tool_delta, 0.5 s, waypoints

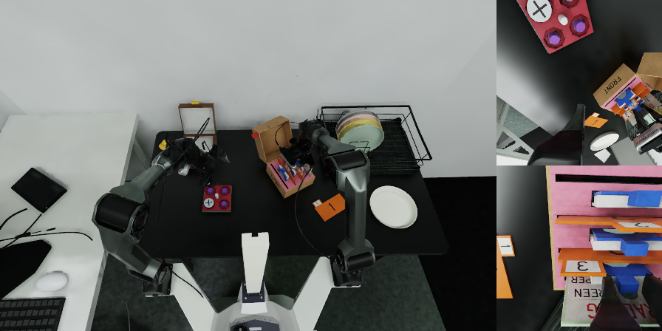R 198 974 595, -1 100 2, -50 -2 87, 29. L -102 840 475, 43 89 16, 33 -32 89, 77. Camera 1078, -1 86 51, 100 1 0

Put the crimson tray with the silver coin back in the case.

R500501468500500500501 L523480537513509537478
